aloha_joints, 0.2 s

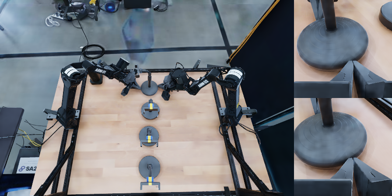R joints -36 117 42 44 -14 -9, 248 -69 14, 31 80 -52, 93 -36 1, 0. L joints 48 125 66 1 54 53, 235 65 15, -30 -81 -51, -93 36 -1, 0. Camera -261 18 923, 42 0 -91, -2 -100 0
[0.844, 2.182, 1.152, 0.019, 0.944, 0.924, 0.00, -0.621, 2.044, 0.735, 0.760, -0.247, -0.151, 0.00]

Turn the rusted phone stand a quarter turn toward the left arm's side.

[0.850, 2.148, 1.126, 0.002, 0.949, 0.924, 0.00, -0.648, 2.004, 0.724, 0.727, -0.269, -0.167, 0.00]
